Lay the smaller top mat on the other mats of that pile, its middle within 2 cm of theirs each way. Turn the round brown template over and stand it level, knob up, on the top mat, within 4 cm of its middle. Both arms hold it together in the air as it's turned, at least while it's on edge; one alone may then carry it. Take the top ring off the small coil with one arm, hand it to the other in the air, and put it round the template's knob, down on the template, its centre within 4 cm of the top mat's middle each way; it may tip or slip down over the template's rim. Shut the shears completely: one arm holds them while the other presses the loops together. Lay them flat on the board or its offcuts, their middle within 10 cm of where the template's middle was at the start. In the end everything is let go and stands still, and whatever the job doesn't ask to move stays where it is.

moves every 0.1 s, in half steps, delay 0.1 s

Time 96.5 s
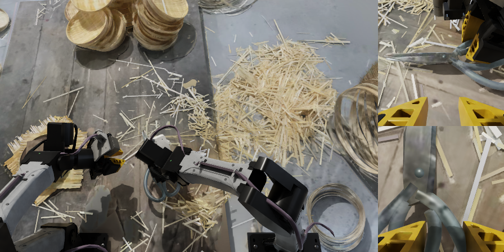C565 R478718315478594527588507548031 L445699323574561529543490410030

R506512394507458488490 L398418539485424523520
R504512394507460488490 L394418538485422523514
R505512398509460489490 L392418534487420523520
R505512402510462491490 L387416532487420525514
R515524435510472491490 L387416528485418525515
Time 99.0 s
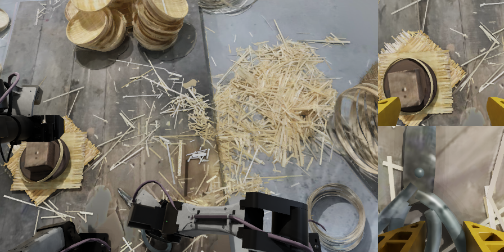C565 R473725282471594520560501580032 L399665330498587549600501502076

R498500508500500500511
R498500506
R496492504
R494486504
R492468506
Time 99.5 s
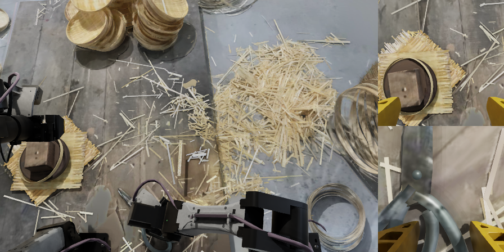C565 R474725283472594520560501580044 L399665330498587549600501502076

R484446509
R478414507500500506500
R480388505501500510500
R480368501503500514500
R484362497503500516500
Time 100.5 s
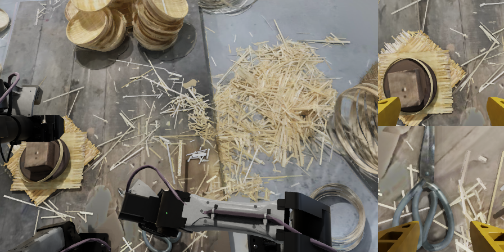C565 R475701283475595520560499580044 L399664330498587549600501502076

R490472499500500508500
R490472497500500508500
R490472497500500508500
R490476499500500508500
R494484496
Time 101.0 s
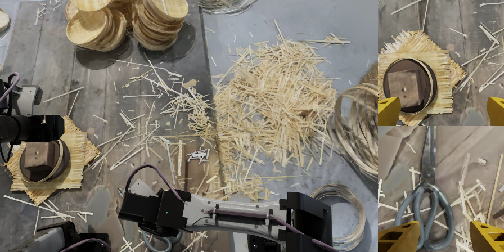C565 R474699283473594520560500580044 L399664330498587549600501502076

R496494496
R498498496
R498500496
hold
hold
hold
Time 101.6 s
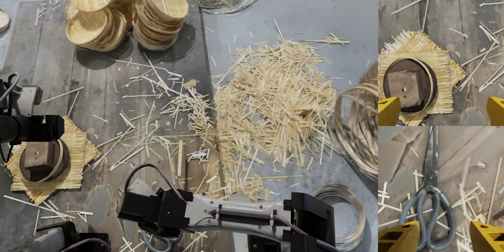C565 R474697283471594521560501580044 L399664330498587549600502502076

hold
hold
hold
hold
hold
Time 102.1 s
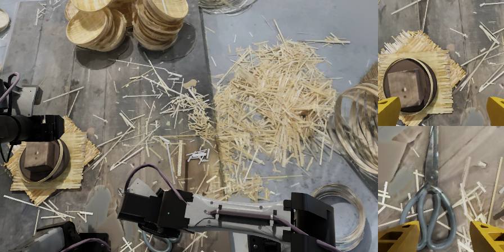C565 R474697283471594521560501580044 L399664330498587549600502502076

hold
hold
hold
hold
hold
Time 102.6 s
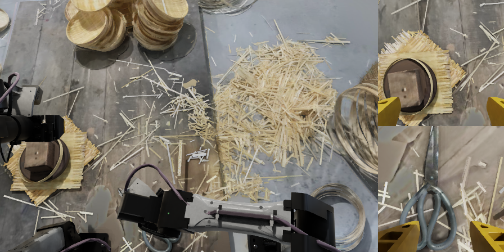C565 R474697283471594521560501580044 L399664330498587549600502502076

hold
hold
hold
hold
hold
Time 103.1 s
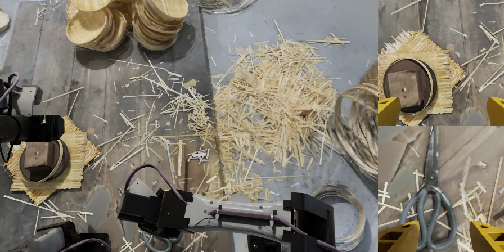C565 R474697283471594521560501580044 L399664330498587549600502502076

done
